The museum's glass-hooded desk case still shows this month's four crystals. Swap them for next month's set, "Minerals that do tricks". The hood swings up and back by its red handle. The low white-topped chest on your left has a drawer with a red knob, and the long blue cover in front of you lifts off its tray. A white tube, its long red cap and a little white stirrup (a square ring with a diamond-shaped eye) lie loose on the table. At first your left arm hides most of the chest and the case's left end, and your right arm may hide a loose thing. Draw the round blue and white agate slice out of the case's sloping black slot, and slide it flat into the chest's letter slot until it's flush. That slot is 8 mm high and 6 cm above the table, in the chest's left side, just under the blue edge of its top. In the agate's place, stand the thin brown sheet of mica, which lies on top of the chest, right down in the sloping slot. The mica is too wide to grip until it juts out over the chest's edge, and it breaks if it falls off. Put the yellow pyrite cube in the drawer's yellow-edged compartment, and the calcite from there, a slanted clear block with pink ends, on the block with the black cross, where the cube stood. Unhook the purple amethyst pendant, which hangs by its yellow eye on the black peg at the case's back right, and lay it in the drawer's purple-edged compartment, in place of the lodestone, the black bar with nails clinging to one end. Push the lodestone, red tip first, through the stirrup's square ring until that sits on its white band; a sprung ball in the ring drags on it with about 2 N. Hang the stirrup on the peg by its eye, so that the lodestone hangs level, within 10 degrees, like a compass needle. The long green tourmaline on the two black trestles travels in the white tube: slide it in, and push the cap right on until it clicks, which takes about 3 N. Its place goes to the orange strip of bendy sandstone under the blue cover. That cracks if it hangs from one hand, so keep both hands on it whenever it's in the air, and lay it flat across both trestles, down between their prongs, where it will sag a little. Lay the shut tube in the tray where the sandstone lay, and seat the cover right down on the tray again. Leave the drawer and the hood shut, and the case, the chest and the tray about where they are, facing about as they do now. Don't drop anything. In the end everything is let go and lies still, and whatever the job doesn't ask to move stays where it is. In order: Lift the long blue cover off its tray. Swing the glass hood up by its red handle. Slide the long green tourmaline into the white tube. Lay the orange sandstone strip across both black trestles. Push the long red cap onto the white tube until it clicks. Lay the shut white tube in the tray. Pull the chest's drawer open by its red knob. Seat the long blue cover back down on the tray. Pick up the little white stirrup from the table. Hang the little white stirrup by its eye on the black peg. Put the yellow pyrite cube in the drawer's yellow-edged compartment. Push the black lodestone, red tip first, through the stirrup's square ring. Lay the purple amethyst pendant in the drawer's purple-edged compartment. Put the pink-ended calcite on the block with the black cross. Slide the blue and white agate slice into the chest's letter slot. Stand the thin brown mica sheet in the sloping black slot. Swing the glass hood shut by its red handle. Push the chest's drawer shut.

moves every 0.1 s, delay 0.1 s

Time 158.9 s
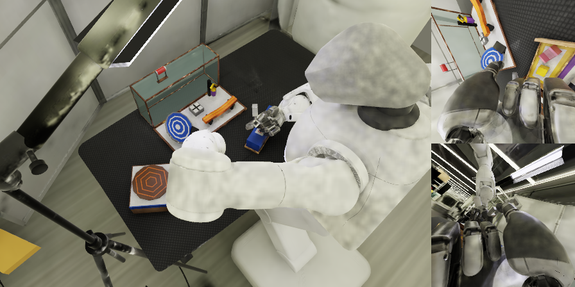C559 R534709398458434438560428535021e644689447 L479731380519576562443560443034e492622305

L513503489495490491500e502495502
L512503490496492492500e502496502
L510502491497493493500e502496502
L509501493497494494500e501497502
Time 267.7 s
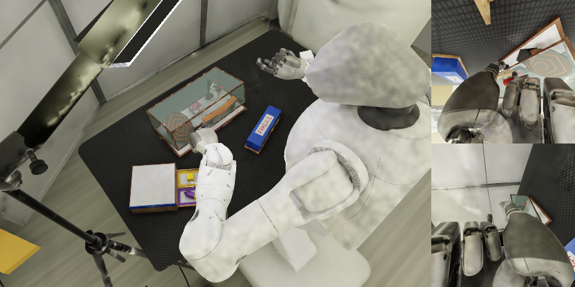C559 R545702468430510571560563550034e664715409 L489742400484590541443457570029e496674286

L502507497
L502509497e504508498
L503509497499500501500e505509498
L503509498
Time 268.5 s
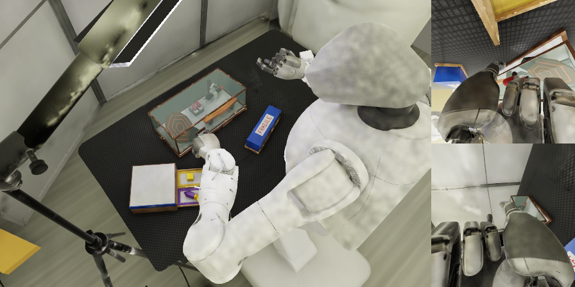C559 R545702468430510571560563550034e664715409 L491748398483590541443457570029e498677286

L501505499
L501504499
L501503499
L501503499
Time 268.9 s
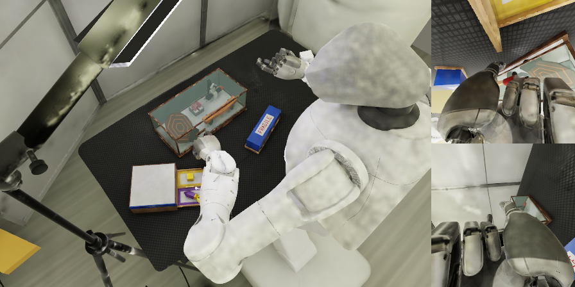C559 R545702468430510571560563550034e664715409 L491750398482589541443456570029e499678286

L501504499
L501504499
L501504499
L501504499
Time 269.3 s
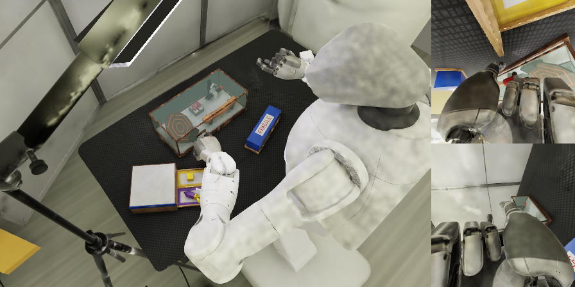C559 R545702468430510571560563550034e664715409 L491751398482589541443456570029e499679286

L501503499499500501500
L501503499
L501504499e504505498
L501504499e504506497
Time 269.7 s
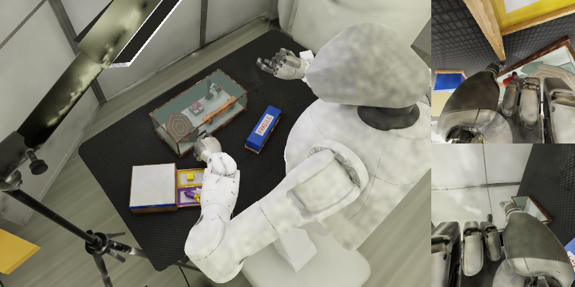C559 R545702468430510571560563550034e664715409 L491753397481589541444456570029e499680286

L501502499
hold
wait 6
L500496503
L499491508
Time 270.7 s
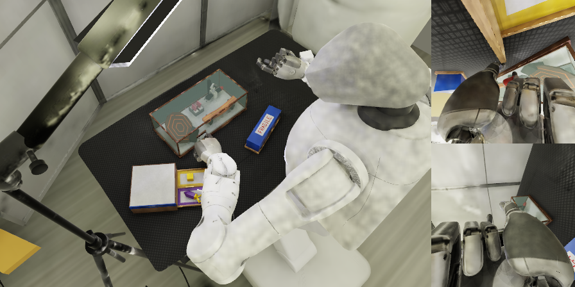C559 R545702468430510571560563550034e664715409 L492753398481590540444456570029e500680286

L500483507
L502479502
L504467491
L507456482
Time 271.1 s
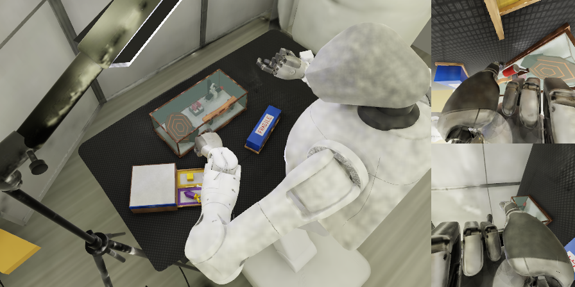C559 R545702468430510571560563550034e664715409 L493742398482589541444456570029e499677284

L503475487
L499495496
hold
hold
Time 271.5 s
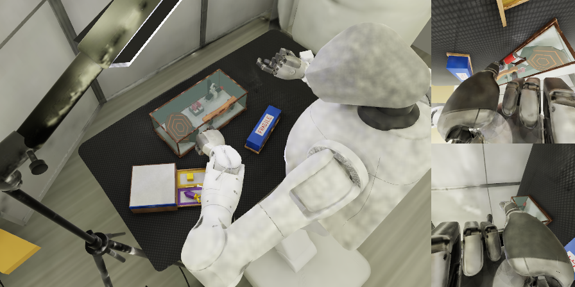C559 R545702468430510571560563550035e664715409 L494736395481589541444456570029e498670280

L503503496497502501500e499497500
L513513483488508501500e497488498
L521522466477514501500e496479496
L523525450470516500500e497473494
L520522441470514499500e499473492
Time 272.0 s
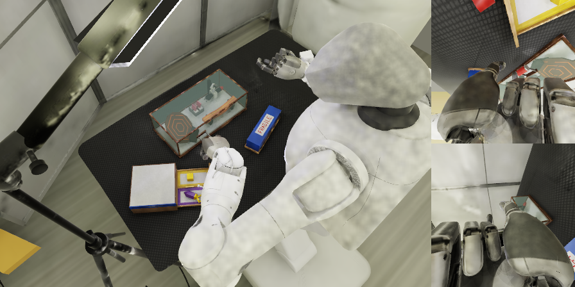C559 R545702468430510571560563550035e664715409 L501743383486597519456476587029e497664279

L515515444474510498500e502478491
L508507463484506498500e503487493
L502501486494502499500e501495497
L500500497
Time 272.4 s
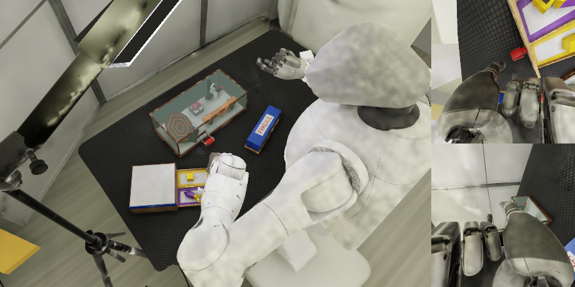C559 R545702468430510571560563550035e664715409 L507749364489599489468507594029e497656276

hold
hold
hold
L495504501
L491508500
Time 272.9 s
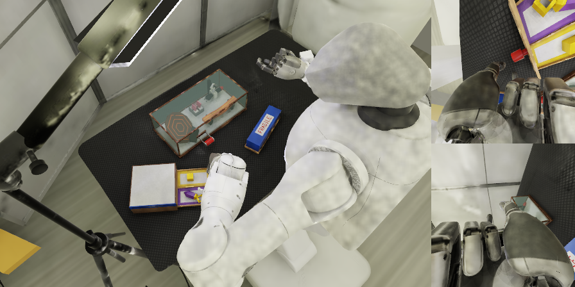C559 R545702468430510571560563550035e664715409 L506749364489599489468507594029e498656276

L493507500
L491503499
L488500499
L486499499
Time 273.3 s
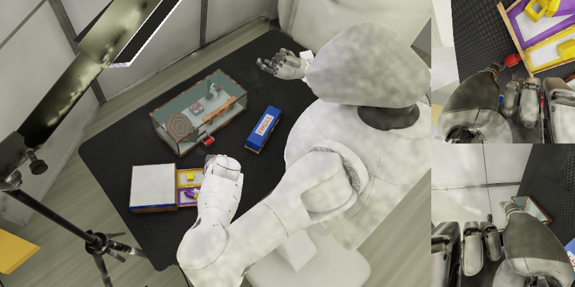C559 R545702468430510571560563550035e664715409 L503751363489599489468507594029e497657277

L485500499
L485500499
L486500499
L488500499
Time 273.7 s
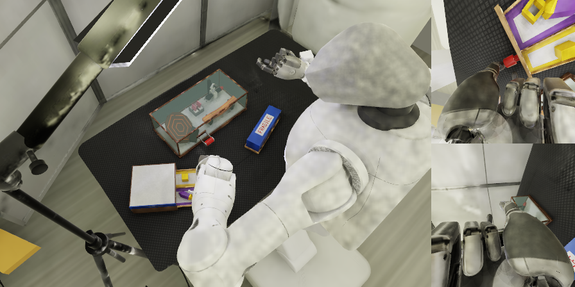C559 R545702468430510571560563550035e664715409 L497751363490599489468507594029e497656276

L487499499
L486499499
L486500499
L485500499
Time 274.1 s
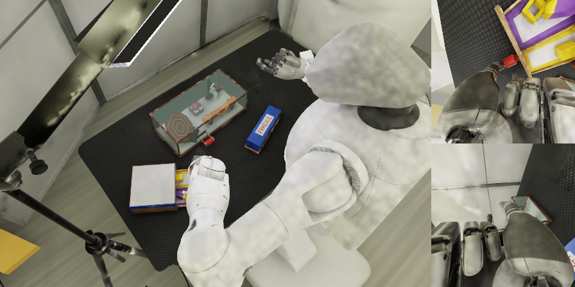C559 R545702468430510571560563550035e664715409 L491751363490599489468507594029e497655276

L485500499
L486500499
L489499500
L489499500
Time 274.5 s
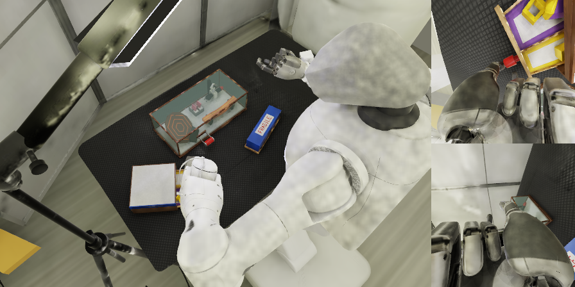C559 R545702468430510571560563550035e664715409 L485751362489599489468507594029e497655276

L488500500
L489500500
L490500500
L491500500
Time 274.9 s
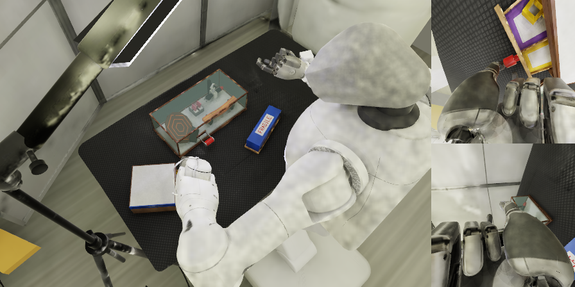C559 R545702468430510571560563550035e664715409 L480751362489599489468507594029e497656277

L492500499
L493499499
L493499500
L493500500
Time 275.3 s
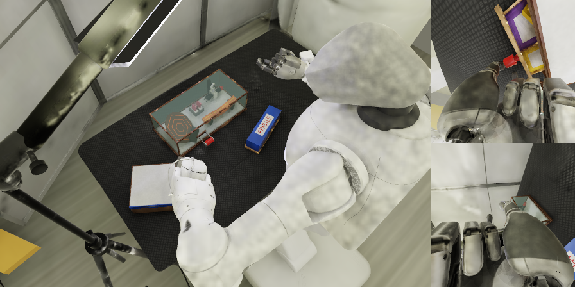C559 R545702468430510571560563550035e664715409 L477751361489599489468507594029e497656277

L494500500
L495500500
L496500500
L496500500
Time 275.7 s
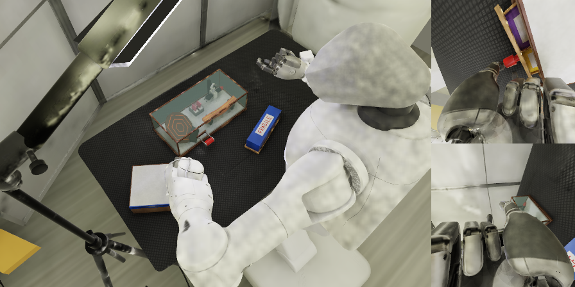C559 R545702468430510571560563550035e664715409 L476751361489599489468507594029e497656277

L497499500
L497499500
L496500500
L496500500
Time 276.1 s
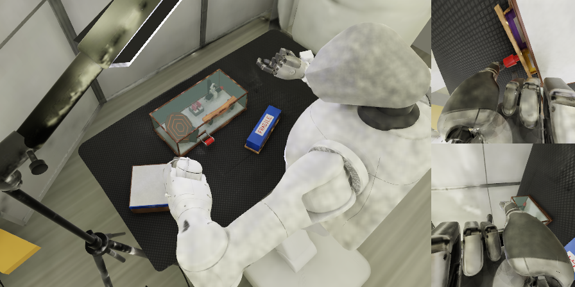C559 R545702468430510571560563550035e664715409 L474751361489599489468507594029e497656277

L496500500
L496500500
L496500500
L496500500
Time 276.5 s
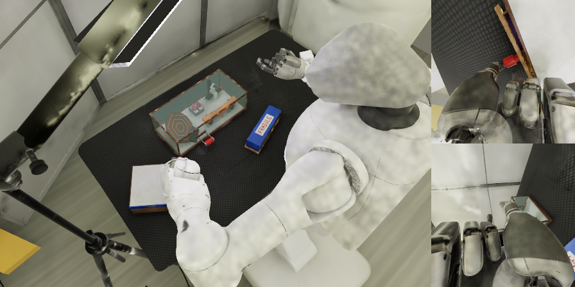C559 R545702468430510571560563550035e664715409 L473751361489599489468507594029e497656278

L496499500
L497499500
L498500500
hold
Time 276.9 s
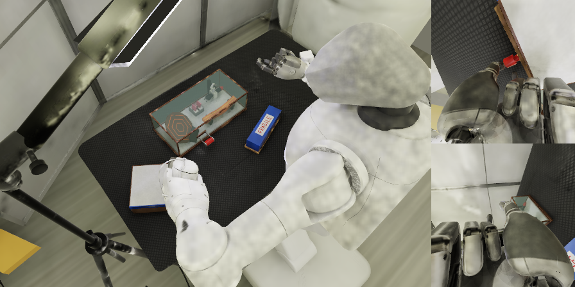C559 R545702468430510571560563550035e664715409 L472751361489599489468507594029e496656278

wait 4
L498500500
L497500500
L496500500
L500500500
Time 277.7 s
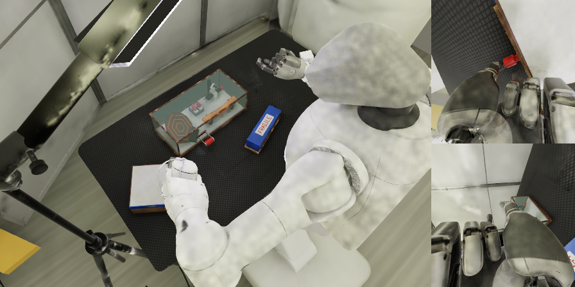C559 R545702468430510571560563550035e664715409 L471751361490599489469507595029e496657278

L500500500500500500500
hold
hold
L506495500
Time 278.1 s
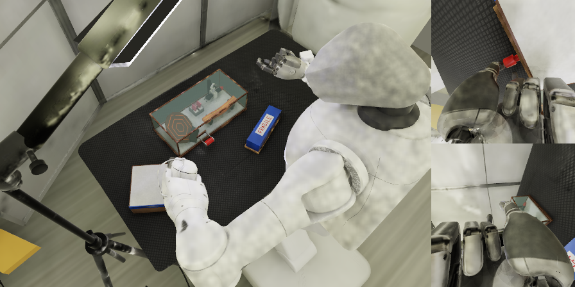C559 R545702468430510571560563550035e664715409 L471751361490599489469507595029e497656278

L513491501
L524476502
L533463502
L533459501
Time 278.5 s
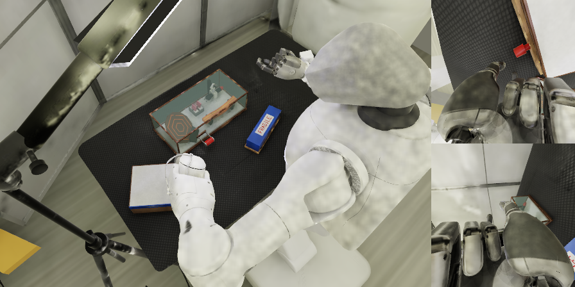C559 R545702468430510571560563550035e664715409 L480744362490599489469507595029e498653275

L533458501
L534457502
L533458502
L518476501
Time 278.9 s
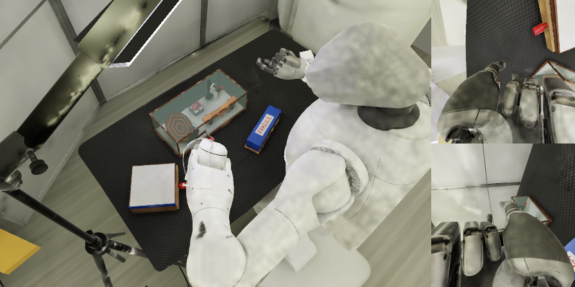C559 R545702468430510571560563550035e664715409 L497723363490599489469507595029e503646269

L503495500
hold
hold
hold
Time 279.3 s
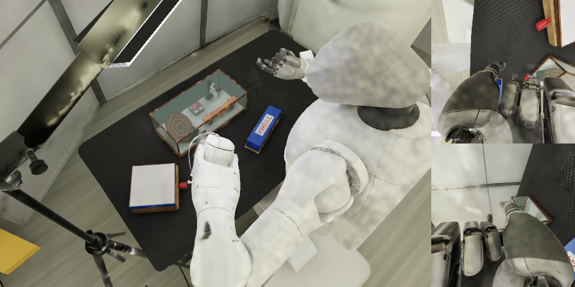C559 R545702468430510571560563550035e664715409 L497721363489599489469507595029e504644268

hold
hold
hold
hold
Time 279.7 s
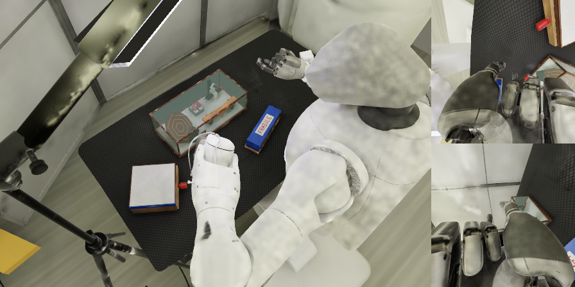C559 R545702468430510571560563550035e664715409 L497722363490599489469507595029e504644268

hold
hold
hold
hold
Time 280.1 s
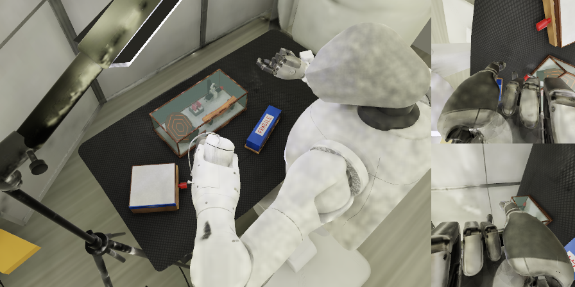C559 R545702468430510571560563550035e664715409 L497722363490599489469507595029e504644268

hold
hold
hold
hold
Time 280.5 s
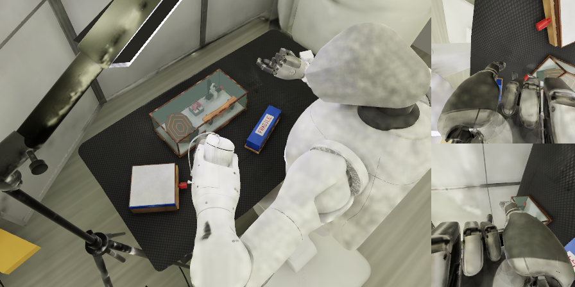C559 R545702468430510571560563550035e664715409 L497722363490599489469507595029e504644268

done
